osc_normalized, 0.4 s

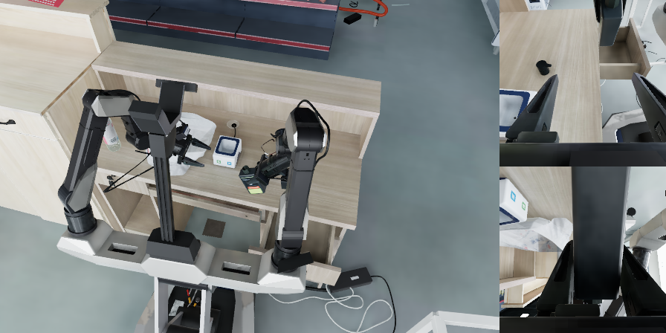R 217 -185 167, 3 66 -75, -100 7 2, 36. L 264 -2 192, -4 -96 -27, -100 5 -1, 75. Camera -519 -312 1112, 63 11 -77, 18 -98 0

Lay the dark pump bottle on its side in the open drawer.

[-0.102, -0.208, -0.094, -0.308, 0.000, -0.003, 1.00, 0.000, -0.004, -0.001, 0.000, 0.000, 0.000, -0.42]
